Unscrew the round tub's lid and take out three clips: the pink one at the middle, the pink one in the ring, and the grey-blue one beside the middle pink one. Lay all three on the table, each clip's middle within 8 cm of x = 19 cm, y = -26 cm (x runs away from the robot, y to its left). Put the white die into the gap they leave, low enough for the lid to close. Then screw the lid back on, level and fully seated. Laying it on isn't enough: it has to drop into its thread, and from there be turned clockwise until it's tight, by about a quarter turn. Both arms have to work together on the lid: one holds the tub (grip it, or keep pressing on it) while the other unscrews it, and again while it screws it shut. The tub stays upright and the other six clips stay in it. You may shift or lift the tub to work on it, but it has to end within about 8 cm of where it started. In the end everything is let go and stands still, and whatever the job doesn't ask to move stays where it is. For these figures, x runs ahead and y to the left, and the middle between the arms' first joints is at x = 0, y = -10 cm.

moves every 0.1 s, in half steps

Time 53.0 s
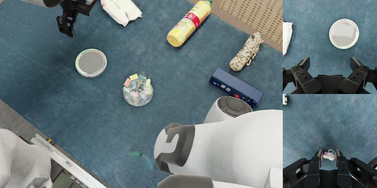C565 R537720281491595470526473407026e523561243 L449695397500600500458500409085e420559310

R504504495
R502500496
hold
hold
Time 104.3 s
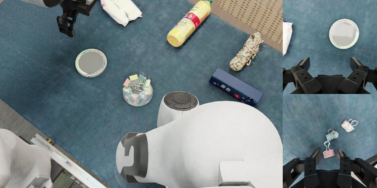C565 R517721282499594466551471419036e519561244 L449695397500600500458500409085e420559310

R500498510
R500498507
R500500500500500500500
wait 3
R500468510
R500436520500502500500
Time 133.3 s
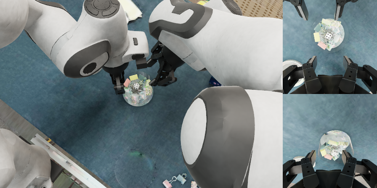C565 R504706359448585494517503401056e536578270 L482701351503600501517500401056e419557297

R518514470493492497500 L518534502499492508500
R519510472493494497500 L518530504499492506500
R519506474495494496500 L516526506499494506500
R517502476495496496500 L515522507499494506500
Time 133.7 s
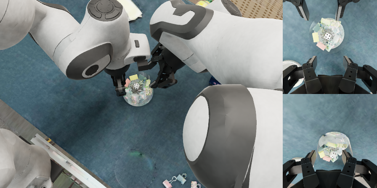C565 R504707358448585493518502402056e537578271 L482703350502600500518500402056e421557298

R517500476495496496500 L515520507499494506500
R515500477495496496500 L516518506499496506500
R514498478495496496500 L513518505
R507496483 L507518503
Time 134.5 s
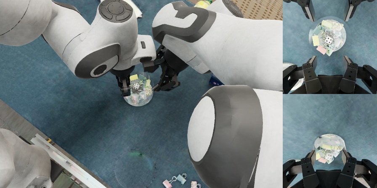C565 R506708355449585489520500402056e538578270 L484706351499600500519500402056e426558301

R502494496 L499492498
R503494498 L499492498
R503496498 L498492497
L498492497
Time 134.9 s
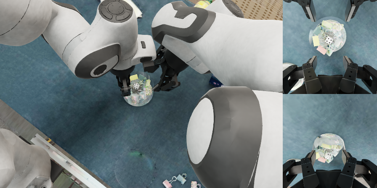C565 R506707355449586489520500402056e537578270 L484706351499600500519500402056e426558301

L498492497
L498494497
L496494498
R500502503 L495496496
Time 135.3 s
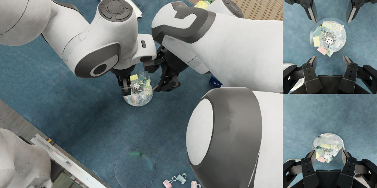C565 R506707355450586489520500402056e537577270 L485705352499600500519500402056e426558301

R501502504 L494498495
R501502504 L494500495
R501502504 L495500496
R501502504
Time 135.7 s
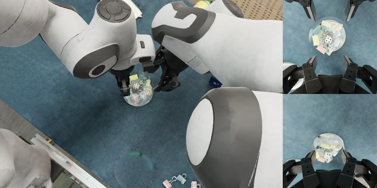C565 R506707355450586489520500402056e537577270 L484705351499600500519500402056e425558301

R501502504
R501502504
R501502504
R483500514500510497500 L478500518500508497500
R467500523501518494500 L457500533501516494500
R449498532501524492500 L436500551501524492500
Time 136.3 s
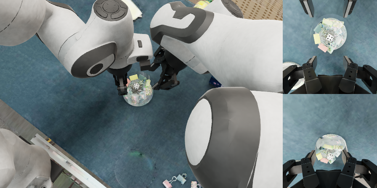C565 R506707357451587493514500401056e536577270 L481705353500600500515500401056e424558301

R433496533501526492500 L421498561502528489500
R433496526501524492500 L427496557502526489500
R431494524500526493500 L429496556501528487500
R436494524500528493500 L433496555500528486500
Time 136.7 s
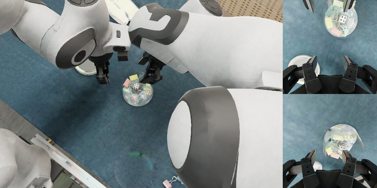C565 R496707362455590499502500400056e532577271 L470705362504600500502500400056e420558302

R445492522500528493500 L443496551498526487500
R445492522499528491500 L439498556499528488500
R445492522499528491500 L437498560501528487500
R450492519499526491500 L443498558499526488500
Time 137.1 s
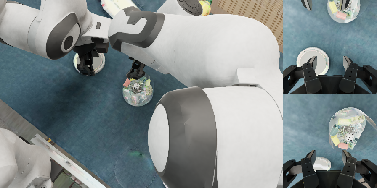C565 R488706367459591505487499401056e527577272 L460705369509600498487499401056e417558303

R447492523499526488500 L440496565499526488500
R445492527498528487500 L440498570497528490500
R450492526499524488500 L444500569499526491500
R445494529497524490500 L440506575497528492500
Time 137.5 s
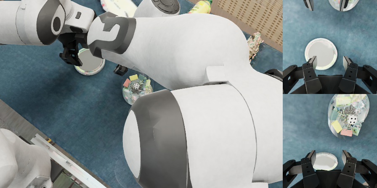C565 R479706370465593509473499404056e520578273 L451703376516599496474500403056e414558304

R443498531497526490500 L434514579497528492500
R452502529497522490500 L439520573498526497500
R454520528497520490500 L441538572497522500500
R458538527497518492500 L447554567496522501500
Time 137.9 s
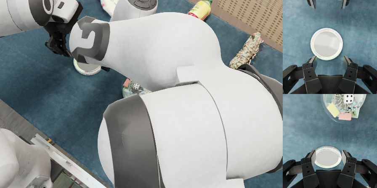C565 R472705372471595512461500408056e514578274 L443703383521598493463502407056e417559309

R473560524498512494500 L461572552497516502500
R485572520498506497500 L471582543497510507500
R496574518 L480582531497506507500
R500554517 L490564527499504506500
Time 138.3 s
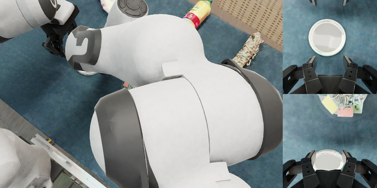C565 R470713373473596512457499410056e511582278 L440712386521597490459500409056e426562317

R497544517 L491554526501504504500
R494534516 L491546529
R493528515 L493540527
R492526513 L491540526
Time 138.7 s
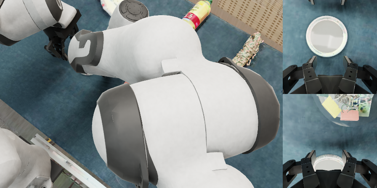C565 R471717373473596511457499410056e511585280 L440716386520597489458499409056e431564321

R492528513 L493540525
R490526514 L492538523505502504500
R490524514 L492538523503502505500
R490522514 L493536522
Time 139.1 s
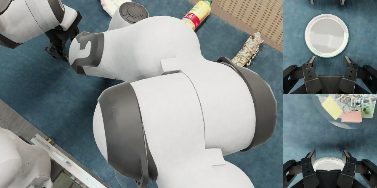C565 R471720373473596511456498410056e511586282 L440718386520597490459499409056e433565323

R489520513 L495534523
R489520513 L495534523
R489518513 L492532523
R489514513 L492528523
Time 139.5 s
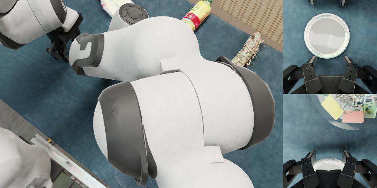C565 R470721373473596511456498410056e511587282 L440720386519598489459498409056e434566324

R491512511 L492526523
R491512511 L492524523
R491512511 L493522522
R493510510 L493522522
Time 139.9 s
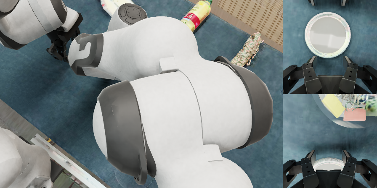C565 R470721374473596511457499410056e511588283 L440720387519598490458499409056e435567325

R496508508 L493522517
R499506506 L494520512
L495514506
L497506502
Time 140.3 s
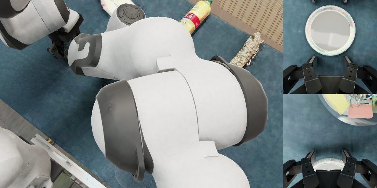C565 R469723375473596512457499410056e510589284 L439723389518598491458499409056e437569328

R502496499
R502496499 L500494497
R500498497 L500494497
R500498497 L500494497
R500498497 L500494497
R500498497 L500494497
R500498497 L500494497
R500498497 L500494497
R500498497 L500494497
R500498497 L500494497
R500498497 L500494497
R500498497 L500494497
R500498497 L500494497
R500498497 L500494497
R500498497 L500494497
R500498497 L500492497
R500498497 L500490497
R496498498 L502490496
R490498500 L502492496
R487498502 L508492494
R483498504 L511492492
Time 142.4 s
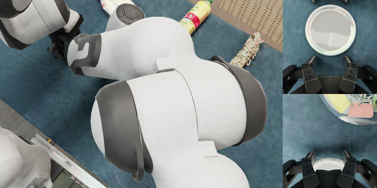C565 R468723375473596512458499409056e510589284 L439723389518598491457499410056e437569328

R483498507 L515492490
R483498510 L519492489
R482498513 L522492487
R483500514 L526492484
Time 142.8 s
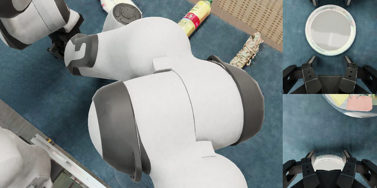C565 R466722375473596512459500409056e509589284 L439723389518598491457499410056e437569328

R483502514 L530492484
R483504514 L533492481
R488506514 L533492481
R491508511 L533492481
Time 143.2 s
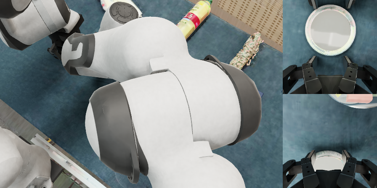C565 R465721376473595512459500409056e508589284 L439723389517598491457499410056e437569328

R495508511 L533492481
R497510510 L533492481
R497510510 L533492481
R497510510 L533492481
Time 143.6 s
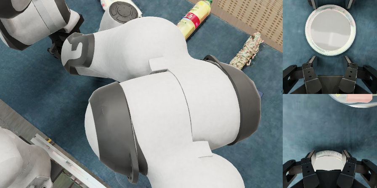C565 R465721376473596512459500409056e508589284 L439723389517598491457499410056e437569328

R495510511 L533492481
R496508508 L533492481
R497508507 L533492481
R498506504 L533492481
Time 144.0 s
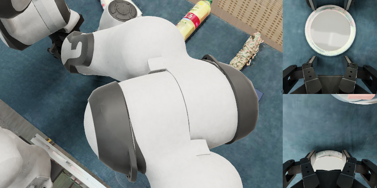C565 R464722377474596511458499409056e508590284 L439723389517598491457499410056e437569328

R498506504 L533492481
R498506504 L533492481
R498506504 L533492481
R504504499 L524490485
R510504497 L513490491
R515504494 L504488495
R521502492 L497488500
R523502491 L494486499
R528502487500500493500 L491486501
R534504486495500486500 L490484503
R534504486494500485500 L491486501
R530506486494502485500 L494488499
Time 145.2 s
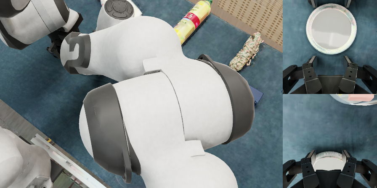C565 R465722377478597510458500409056e506590284 L438723390518598492458500409056e437569328

R523506488496502491500 L500490493
R519506489497500492500 L506492491
R517508490 L509492489
R514508492 L512494486
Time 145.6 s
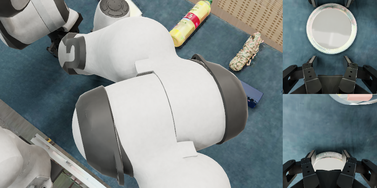C565 R465722377480598509457500410056e504590283 L439723390518598492458500409056e437569328

R514508492 L511494487
R514508492 L509494489
R514508492 L505494489
R514508492 L503492490
R514508492 L503492490
R514508492 L503492490
R514508492 L503492490
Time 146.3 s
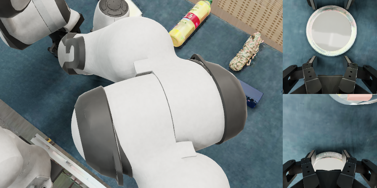C565 R465722377481598509458500409056e504590283 L439723390518598491457500410056e437569328

R514508492 L503492490
R514508492 L501492492
R514508492 L503492493
R514508492 L501492494
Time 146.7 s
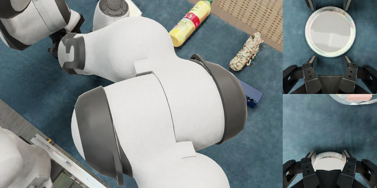C565 R465722377481598509458500409056e504590283 L440723389518598491458499409056e437569328

R514508492 L500492497
R514508492 L500494500
R514508492 L498496501
R514508492
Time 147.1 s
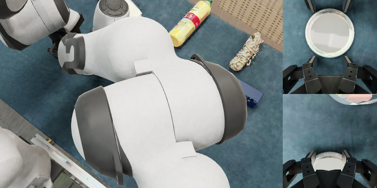C565 R465722377481598509458500409056e504590283 L440722389518598491458499409056e436568327

R514508492
R514508492
R514508492
R511504492 L498500501
R510498493
R510494493 L500498500
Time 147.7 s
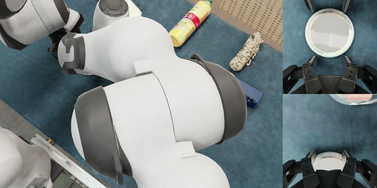C565 R465722377481598509458500409056e504590283 L440722389518598491458499409056e436568327

R510490493
R514490492 L501496502
R517492490 L503496500
R519494489 L503496500
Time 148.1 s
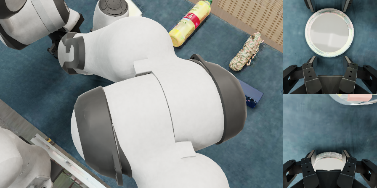C565 R466722377481598509458500409056e504590283 L440722389518598491458499409056e436568327

R521494488 L503496500
R518496487 L503496500
R518500487
R516502488
R516504488
